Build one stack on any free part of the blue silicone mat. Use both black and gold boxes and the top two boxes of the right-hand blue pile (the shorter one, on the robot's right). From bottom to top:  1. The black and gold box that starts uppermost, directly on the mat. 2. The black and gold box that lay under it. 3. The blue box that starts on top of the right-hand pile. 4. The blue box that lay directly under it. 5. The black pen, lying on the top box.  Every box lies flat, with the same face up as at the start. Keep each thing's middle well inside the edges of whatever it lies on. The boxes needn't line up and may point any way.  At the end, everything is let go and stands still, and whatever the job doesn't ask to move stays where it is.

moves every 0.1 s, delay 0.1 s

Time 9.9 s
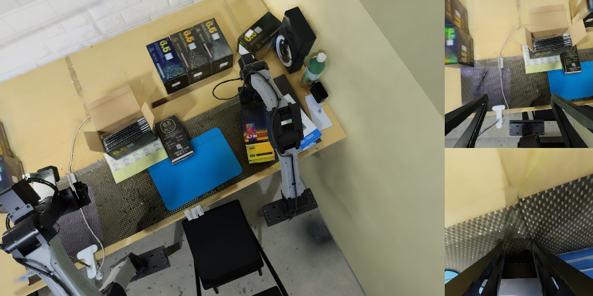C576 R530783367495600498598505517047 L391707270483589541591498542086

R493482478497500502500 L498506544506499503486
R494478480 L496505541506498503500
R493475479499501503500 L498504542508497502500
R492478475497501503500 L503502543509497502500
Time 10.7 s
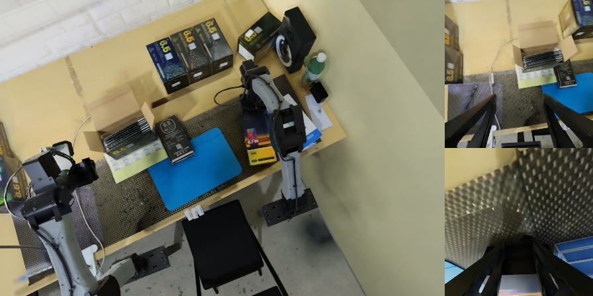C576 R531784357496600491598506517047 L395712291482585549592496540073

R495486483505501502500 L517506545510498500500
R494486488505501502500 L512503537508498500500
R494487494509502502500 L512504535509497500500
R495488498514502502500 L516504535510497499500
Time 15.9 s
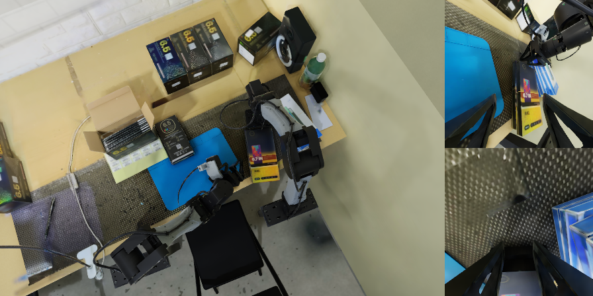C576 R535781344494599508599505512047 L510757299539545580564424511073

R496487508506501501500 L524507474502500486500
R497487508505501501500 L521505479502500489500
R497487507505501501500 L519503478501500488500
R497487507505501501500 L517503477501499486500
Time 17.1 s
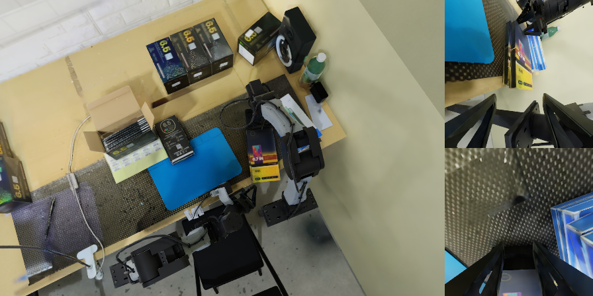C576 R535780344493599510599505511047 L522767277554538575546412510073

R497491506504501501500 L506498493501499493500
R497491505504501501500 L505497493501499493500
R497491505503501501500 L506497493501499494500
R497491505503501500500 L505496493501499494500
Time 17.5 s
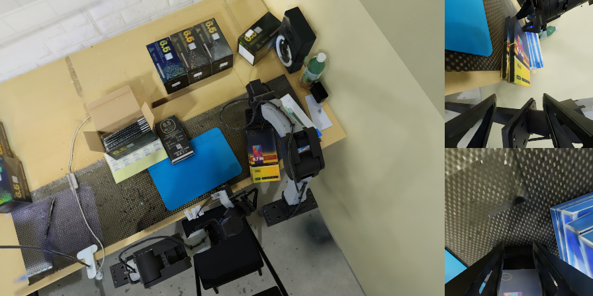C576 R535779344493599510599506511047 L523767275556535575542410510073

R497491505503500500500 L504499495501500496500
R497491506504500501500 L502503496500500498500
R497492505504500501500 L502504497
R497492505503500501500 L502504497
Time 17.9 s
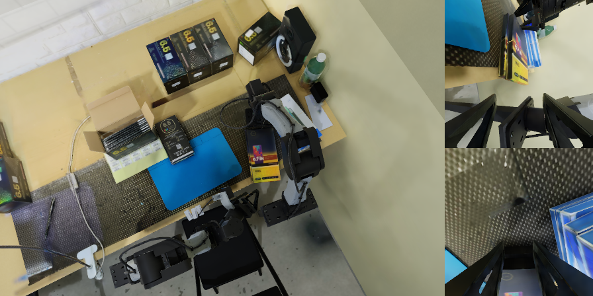C576 R535779345493599510599505511047 L524767274557534575541409511073

R497492504 L502503497
R497492504 L502503497
R497492504503500501500 L502503497
R497492505503500501500 L502503497
R497492505503500501500 L502503497
R497492504503500501500 L502503497
R497492505503500501500 L501502498
R497492504503500501500
R497492504503500501500 L500498501
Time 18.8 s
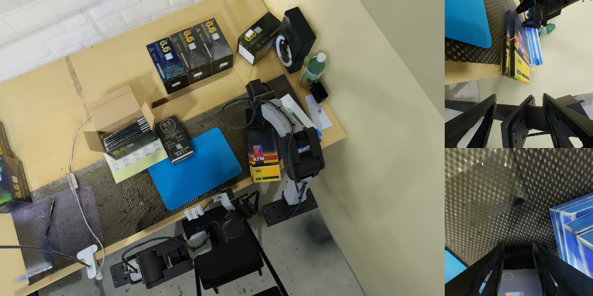C576 R535779345493599510599505511047 L524768273557535574541409511073

R497492504503500501500 L500498501
R497492504503500501500 L499498501
R497492504503500501500
R497492504
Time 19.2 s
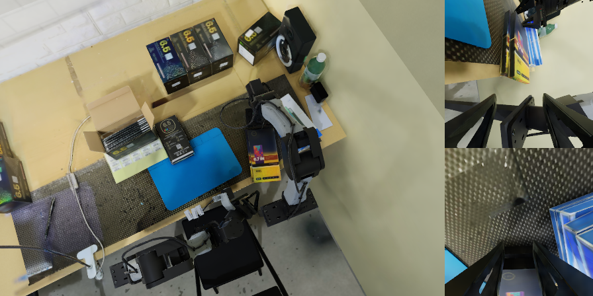C576 R535779345493599511599506511047 L524768273557534574541409511073

R498494503
R498497502
R498499501
R498499501
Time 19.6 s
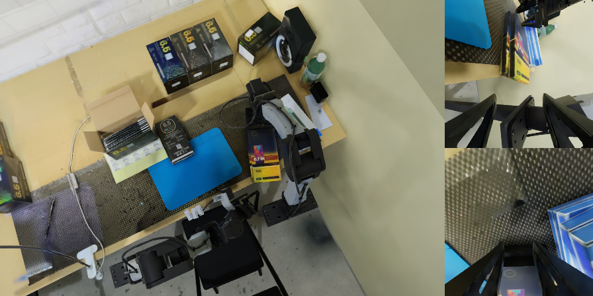C576 R535778345493599512599506511047 L524768273557534575540409510073

R498499501
R498499501
R498499501
R498499501
R499499501
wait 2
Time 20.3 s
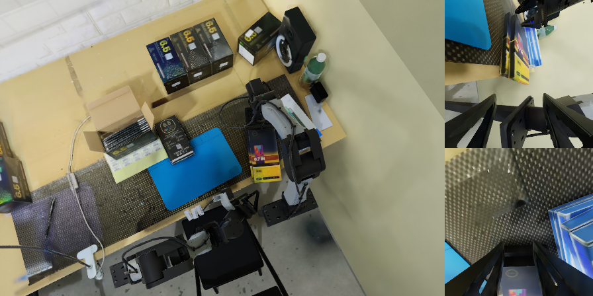C576 R535777345493599513599506511047 L524767273557534575540409510073

hold
L512496510500503495495
L522493520500505490495
L523493518500505490500
L526494520500506489500
L528495517500508489500
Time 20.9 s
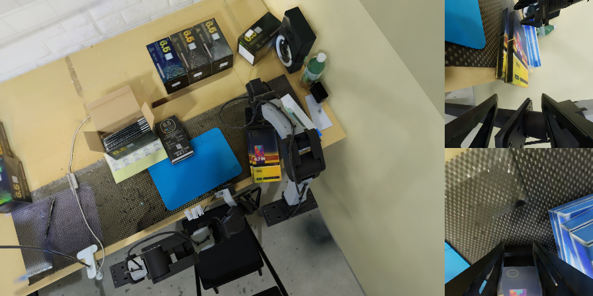C576 R535777345493599513599506511047 L527768278560531574535407510068

L531500515500509490500
L530504512500509491500
L524508507500508494500
L520510504500507495500
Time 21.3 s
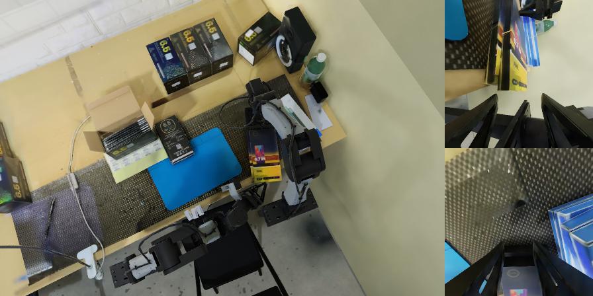C576 R535777345493599513599506511047 L534772282565527570530405509068

L512510503499505497500
L508508504499503498500
L505502505500501499500
L504498507
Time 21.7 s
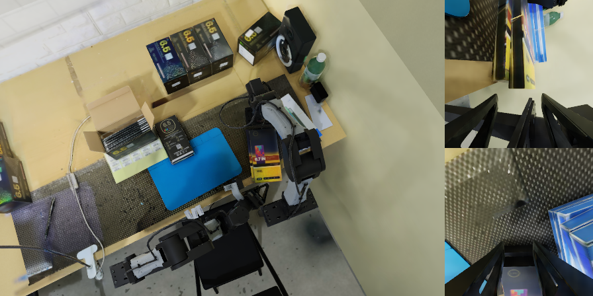C576 R535777345493599513599506511047 L535777281567529569531406510068

L505496507
L505496507
R506504496499501499500 L506496506
R512507492498501499500 L506496506
R516508486 L506496505
R518509480497501499500 L506496505
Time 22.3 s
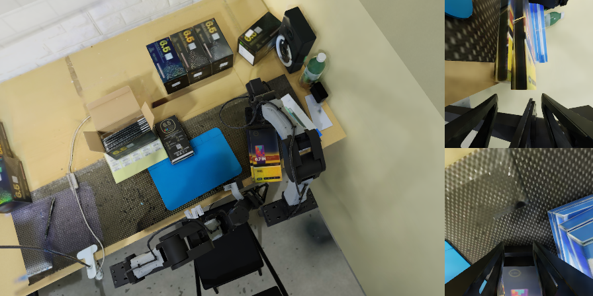C576 R535777345492599514599506511047 L535777281567529569531406510068

R520510474496501499500 L506496506
R518510473496500499500 L506496505
R512510469496499499500 L506496505
R506510469496499499500 L506496505
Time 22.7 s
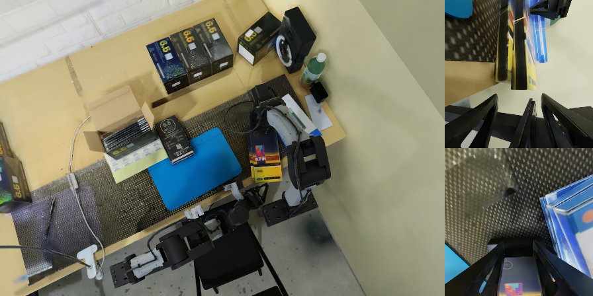C576 R540777339493599514599506509047 L535777281567529569531406510068

R503509472497499499500 L506496505
R504510473496499498500 L506496505
R504512473495499498500 L505497505
R504512473494499498500 L503498503
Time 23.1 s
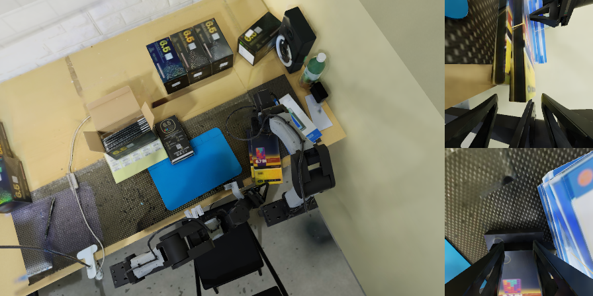C576 R540776335492598517599506509047 L536777283567528569530405509068

R505513474493499498500 L502499501
R505513475493499498500 L502500499
R504510478494499498500
R503508480495499499500
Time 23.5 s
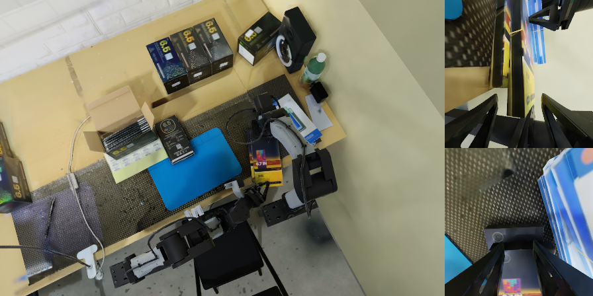C576 R540776333492598518599506510047 L536777283567528569530405509068

R502506482495499499500
R502507483495499499500
R502509484494499498500
R503511483493499498500
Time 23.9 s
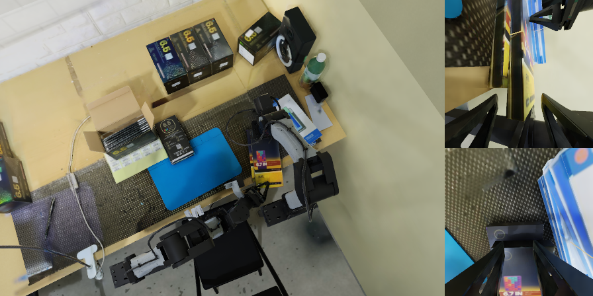C576 R540775333491598519599507510047 L536777283567528569529405509068

R504511483493499498500
R504511484493500498500
R504511484493500498500
R504511484493500498500
R504511484493499498500
R504511484493499498500
R504511484494499498500
R504510485494499498500
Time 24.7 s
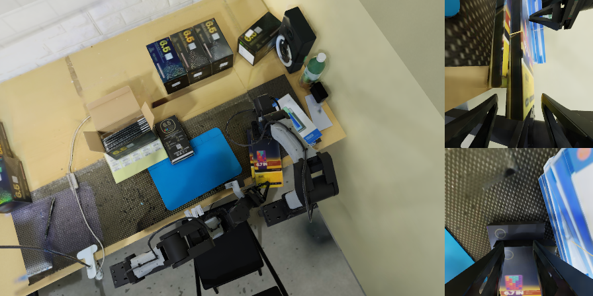C576 R540775332492598519599507510047 L536777283568527568529405509068

R503510486494499498500
R503509487495499499500
R503509487495499499500
R503509487495499499500
R503508488495499499500
R503508488495499499500
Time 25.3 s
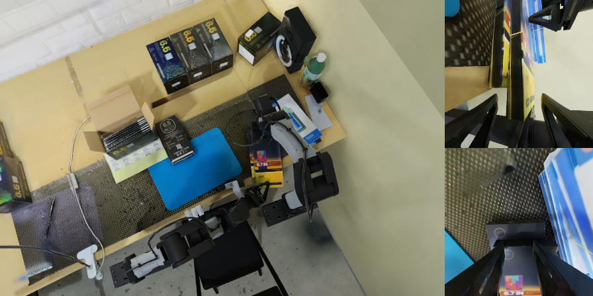C576 R540775332492598518599506510047 L536777283568527568530405509068

R502508488495499499500
R502508489495499499500
R502507489495499499500
R502507489495499499500
R502507489495499499500
R502507489495499499500
R502507489495499499500
R502507490495499499500
R502506490496499499500
R501506491496500499500
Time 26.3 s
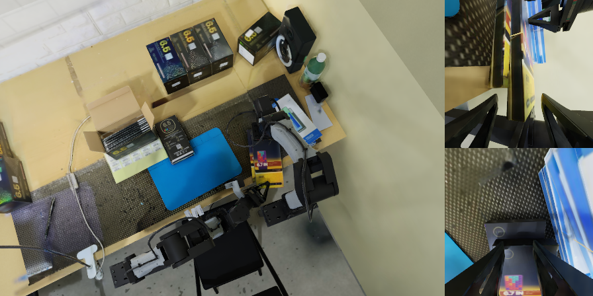C576 R540776331492598517599506510047 L536777283568527568530405509068

R501506491496500499500
R501505492496499499500
R501505492496499499500
R501505492496499499500
R501505492496500499500
R501505492496500499500
R501505492496499499500
R501505492496499499500
R501505492496499499500
R501505492496500499500
R501505492496500499500
R501504493497500499500
R505498496495500499500 L502503496498504502500
R509492499494501499500 L504506491496509504500
R508491503491501500500 L505507491496510503500
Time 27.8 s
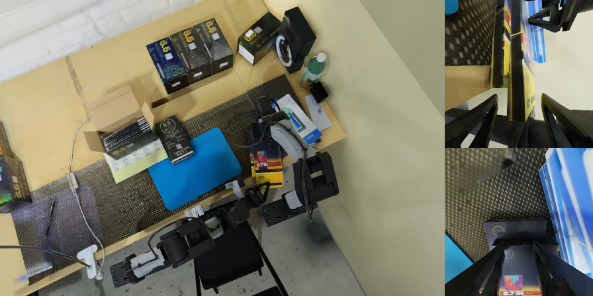C576 R541776330493599515599505510047 L537777282569528566530405509068

R504492508489501502500 L503506493496508503500
R501498515491501503500 L501501497498505501500
R499502517493500503500 L500497499499502500500
R498501515497499503500 L499496500
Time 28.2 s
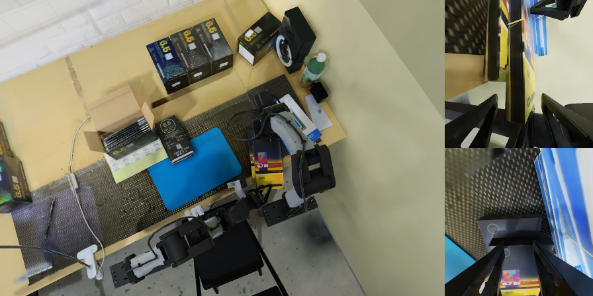C576 R543776330495600502600505508047 L539777281574529561530405509068

R497503516500500503500 L498497501
R497504518503500504500 L498497501
R496506519504500504500 L498497501
R496505519504500504500 L498497501
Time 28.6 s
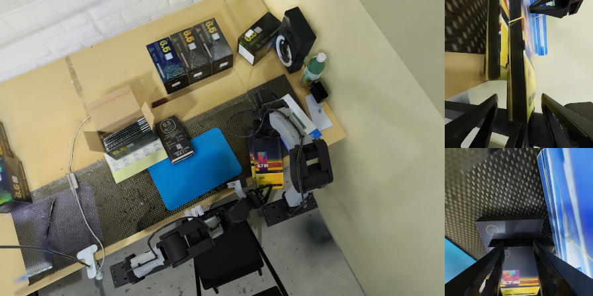C576 R543777330495600500599505509047 L539777281574529561530405509068

R496507519504500504500 L498497501
R496508519505500504500 L498497501
R499508519505501502500 L498497501
R502508519505501500500 L498497500
R502508519505501500500 L499497500
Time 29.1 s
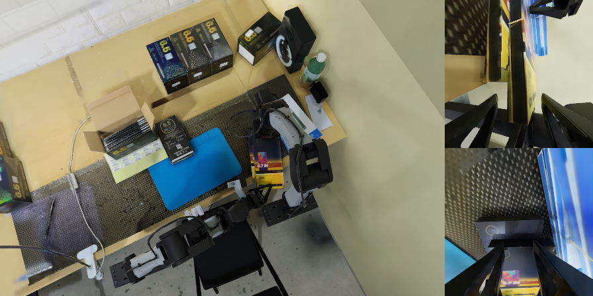C576 R543777330495600500599505509047 L538778281574529561530405509068

R501508518505501501500 L499497499
R501508518505501501500 L499497499
R501508518505501501500 L499496500
R501508518505501501500 L499496499
R501508518505501501500 L499496499
R501507518505501501500 L499496499
R501507518505501501500 L499496499
R501507518505501501500 L499496500
R501507518505501501500 L499496500
R501507518505501501500 L499496499
R501507518505501501500 L499496499
R501507518505501501500 L499496499
R501507518505501501500 L499496499
R501507518505501501500 L499496499
R501507518505501501500 L499496499
R501507518505501501500 L499497499
R501507518505501501500 L500499500
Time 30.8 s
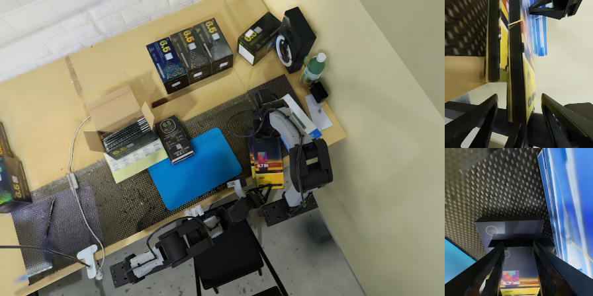C576 R543777330495600500599505509047 L538777281574529561530405509068

R501507518505501501500
R501507518505501501500
R501507518505501501500
R501507518505501501500
R501507518505501501500
R501507518505501501500
R501507518505501501500
R501507518505501501500
R501507518505501501500
R501507518505501501500
R501507518505501501500
R501507518505501501500
R501507518505501501500
R501507518505501501500
R501507518505501501500
R501507518505501501500
R501507518505501501500
R501507518505501501500
R501507518505501501500
R501507518505501501500
R501507518505501501500
R501507518505501501500
R501507518505501501500
R501507518505501501500
R501507518505501501500
R501507518505501501500
R500507518505501501500
R501507518505501501500
R501507518505501501500
R500507518505501501500
R501507518505501501500
R501507518505501501500
R501507518505501501500
R500507518505501501500
R501507518505501501500
R501507518505501501500
R501507518505501501500
R500507518505501501500
R501507518505501501500
R501507518505501501500
R501507518505501501500
R501507518505501501500
R501507518505501501500
R500507518505501501500
R501508518505501501500
R500507518505501501500
R501507518505501501500
R501507518505501501500
R500507518505501501500
R500507518505501501500
R500507518505501501500
R501507518505501501500
R501508518505501501500
R500507518505501501500
R495493523508501501500
R489479528512501501500
R489474527513502502500
R490470526513503502500
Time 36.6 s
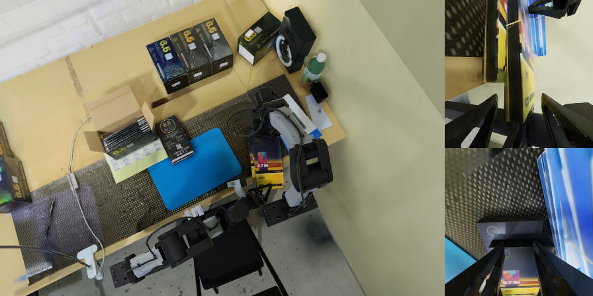C576 R542775333494600503599505509047 L538776281574529561530405509068

R493481521511503502500
R494490519510503502500
R496499517509502501500
R496505516508502501500
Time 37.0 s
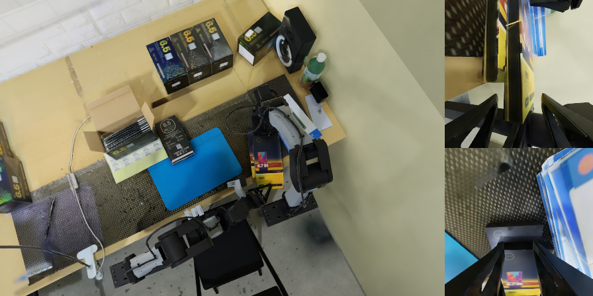C576 R541774335493600506600506508047 L538776281574529561530405509068

R497509513506502500500
R497509513506502500500
R496509514507501500500
R496506513507501501500
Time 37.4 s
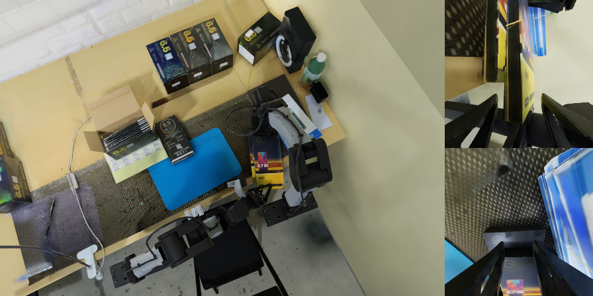C576 R541778335493600507600506507047 L538777281574529561530405509068

R497503513506501501500
R497501512506501500500
R498500509504501500500
R499500505502501500500
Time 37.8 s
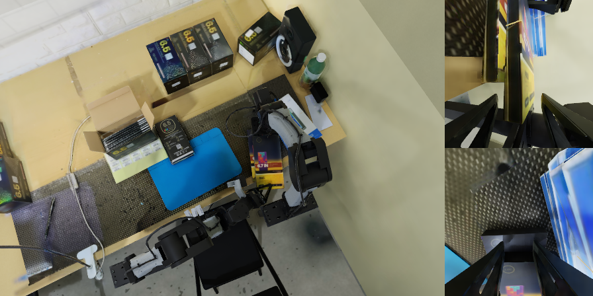C576 R541779335493599508600506507047 L538777281574529561530405509068

R500500502501501499500
R500500501500501499500
hold
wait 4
R500498502
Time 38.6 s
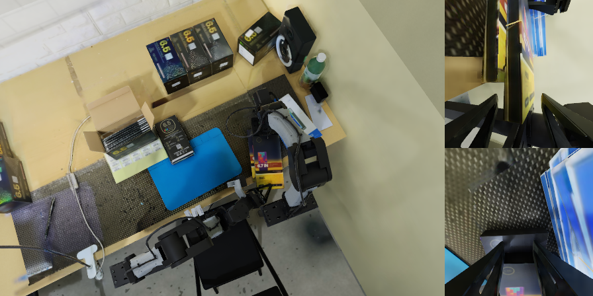C576 R541780335493599508600506507047 L538777281574529561530405509068

R500498503
R500498503
R499498503
R499498503
R499498503
R499498503
R499498503
R499498503
R499498503
R499498503
R499498503
R500498503
R500498502
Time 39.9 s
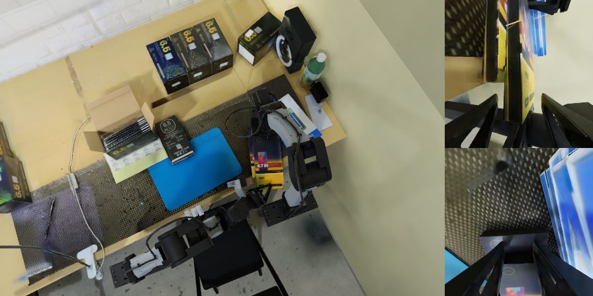C576 R541779335494599508600505507047 L538777281574529561530405509068

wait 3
R500494497502500501500
R500490493504501502500
R500490488504501502500
R500492484504500502500
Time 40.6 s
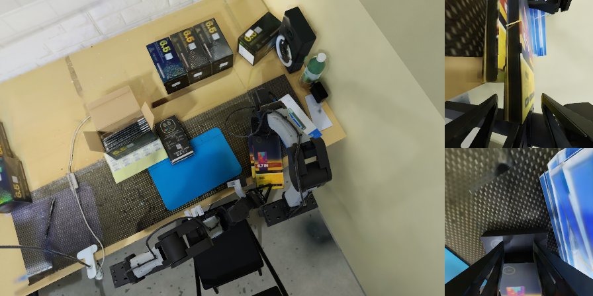C576 R540778334494599509600506506047 L538777281574529561530405509068

R500495487
R501500489501500501500
R501503490
R501504488500500500500
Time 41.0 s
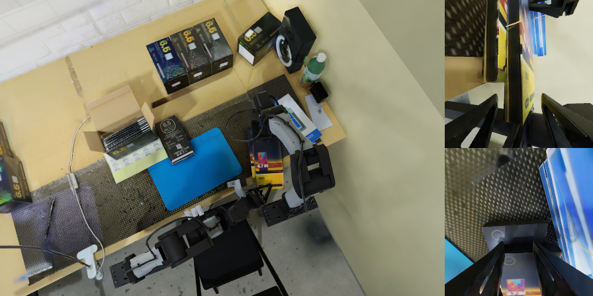C576 R540777332493599510600506506047 L538777281574529561530405509068

R501505486499500500500
R501506485
R502507485497500500500
R502506486
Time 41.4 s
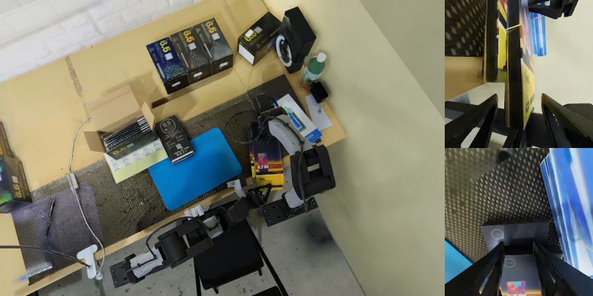C576 R540778331494599511600506506047 L538777281574529561530405509068

R502505487
R502504487
R502504488
R502504488
R502504488
R502504488
R502504488
R502504488
R502503489
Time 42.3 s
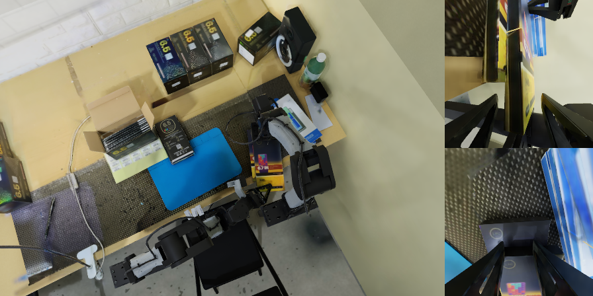C576 R541779330494599511600506506047 L538777281574529561530405509068

R501503491
R501503493
R500502494
R500502495
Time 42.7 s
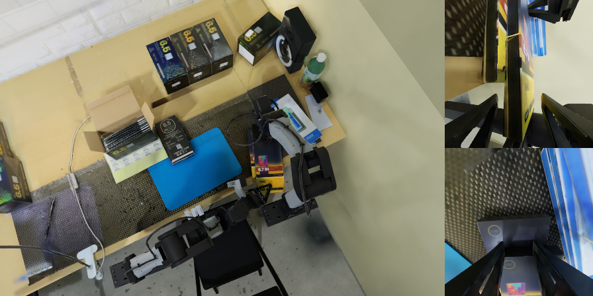C576 R541779328494599510600505506047 L538777281574529561530405509068

R500502495
R500502495
R500502495
R500502495
R500501495
R500501496
R500501496
R500501496
R499501497
R499499498
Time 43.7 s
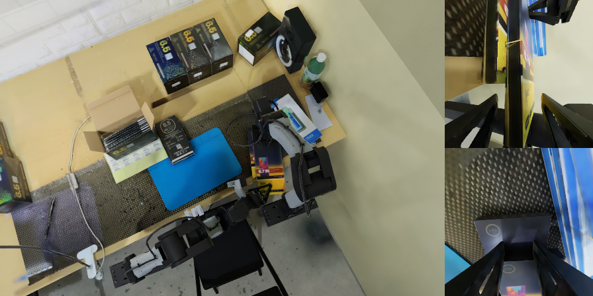C576 R541780327494599509600505506047 L538777281574529561530405509068

R498498500
R498498501
R498498502
R498498502
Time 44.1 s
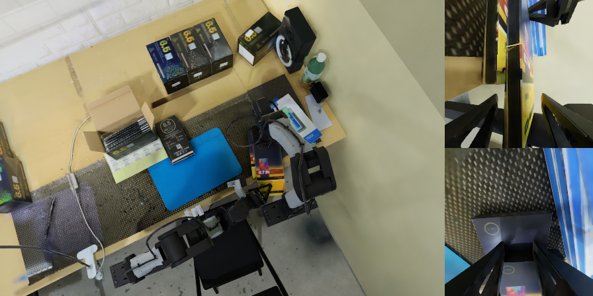C576 R542780326495600507600505506047 L538777281574529561530405509068

R498498502
R498498503
R497497503
R497497503
R500492510499500500500 L499497500500500500495
R503487517497500500500 L499494500500500500495
R504473524501500501500 L499492500500500500492
R504462528506500503500 L499490500500500500492
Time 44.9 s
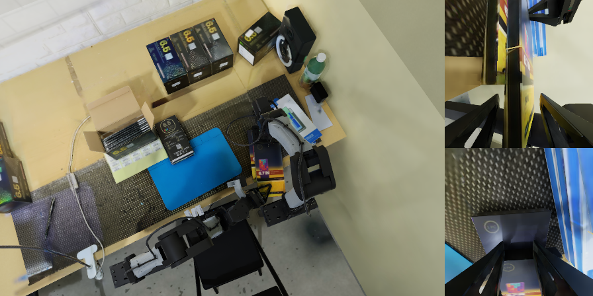C576 R542778328496600505600504506047 L538777281574529561530405509061

R505460525509499504500 L499489500500500500492
R511456518511499504500 L499486500501500499492
R516451514513498505500 L500483500501500499492
R520448512514498505500 L500480500501500498492
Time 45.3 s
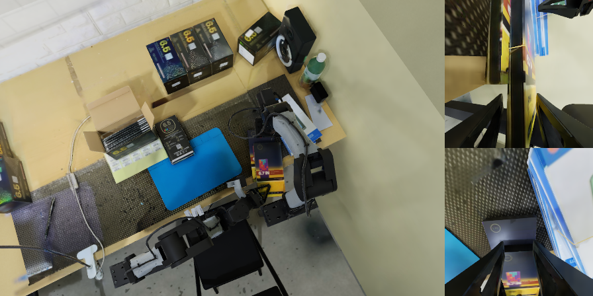C576 R545769331494599510600505505047 L538778281573531561532406510049

R526450513512498504500 L500478500501500498492
R529455514509497503500 L500475500501500498492
R531460513507496502500 L500474500501500498492
R531477513500496501500 L500474500501500498492
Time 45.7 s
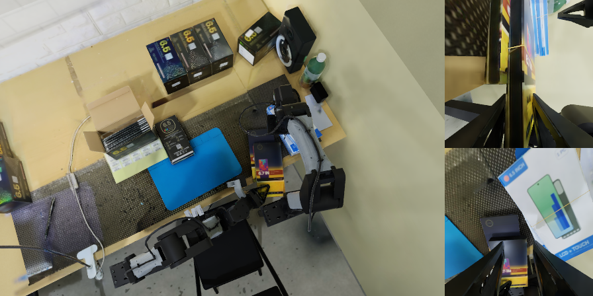C576 R555758332494598517600506503047 L538777281573531561532406510037

R529489512495495501500 L499475500501500498492
R526498513492495502500 L499475500502500498492
R517502512494495502500 L500475500502500497492
R508501508496495502500 L499475500502500497492
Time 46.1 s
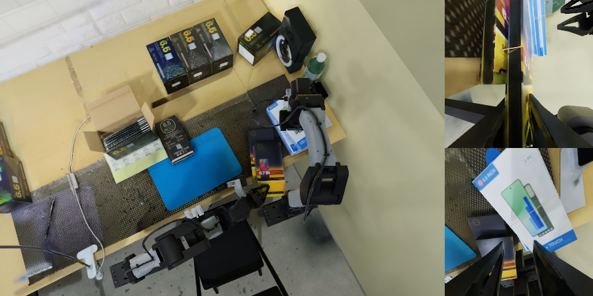C576 R564758333495600507600505503047 L538774281573531561532406510026

R503497506498495503500 L499476500501500498492
R504495513502496501500 L498475499501500498492
R507495519505498499500 L498476499501500499492
R507494520507499499500 L497480499501500500492
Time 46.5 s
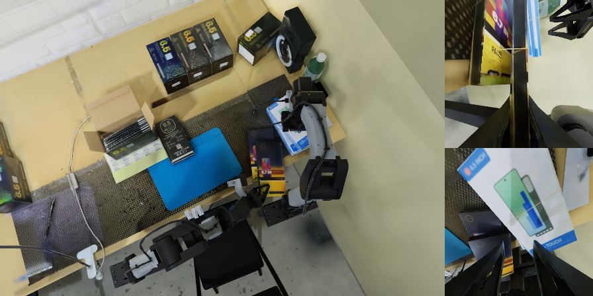C576 R565759332495600503600505506047 L539771282573530561531405510017

R506493520507499500500 L497480499501500500492
R506493520507499500500 L498477499501500499493
R506493520507499500500 L498475499501501499495
R505493520507500500500 L498473499502501498506
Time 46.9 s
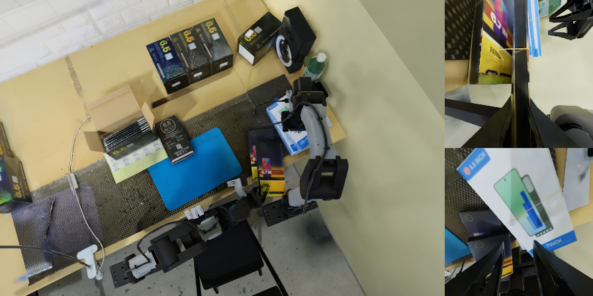C576 R565759332495600503600505506047 L538771281573532561532406510017

R505493520507500500500 L498471499502500498500
R505493520507500500500 L498470500502500497500
R505493520507500500500 L498470500503500497500
R505493520507500500500 L499470500503500496500
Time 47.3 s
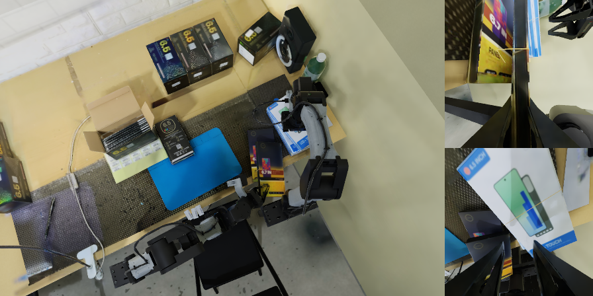C576 R565758332495600504600505506047 L538770281572534560534407511017

R505495518506499500500 L499471500503500496500
R503497512504499500500 L499471500503500495500
R501500507 L500472500503500495500
R500500504 L500472500503501495500
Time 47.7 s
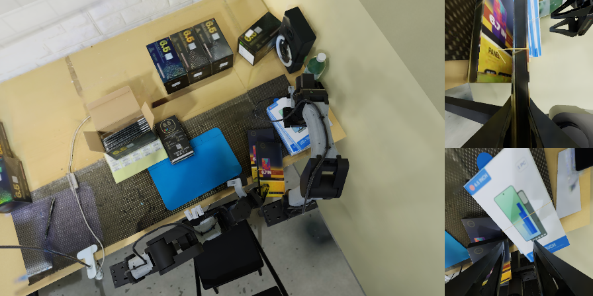C576 R566757336495600508600505506047 L538770281572534560534407512017

R500500504 L500472500503501495500
R500499504 L500472500503500495500
R500499503 L499472501504500495500
R500499503 L499472501504500495500
R500499503 L499472501504500495500
R500499503 L500472501504500495500
R500499503 L500472501504500495500
R500499503 L500472501503500495500
R500500502 L500472500503500495500
L500472500503500495500
L500472500504500495500
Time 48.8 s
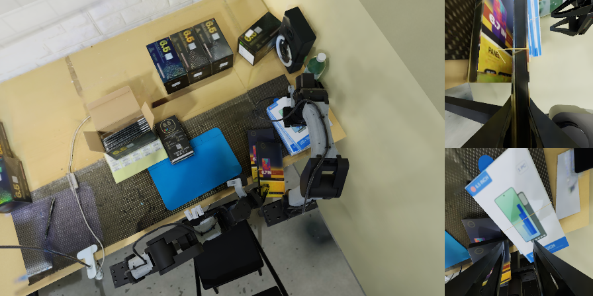C576 R566757337495600508600505507047 L538770281573534560535407512017

L500472500504500495500
L500472501503500495500
L499472501503500495500
L500472501504500495500
L500472500504500495500
L500472501504500495500
L500472501503500495500
L499472501503500495500
R500500500 L500500500500500500500
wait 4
L498484504
L497468509501501499500
L488465511501501500500
L479464513500501501500
L468464513502499500500
L460466509503499499500
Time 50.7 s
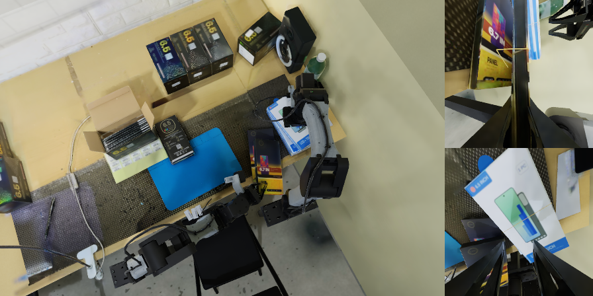C576 R566757337495600508600505507047 L533765285571538559536408515017

L470471504504500499500
L471468502505497496500
L469465502507494494500
L460462502508491492500
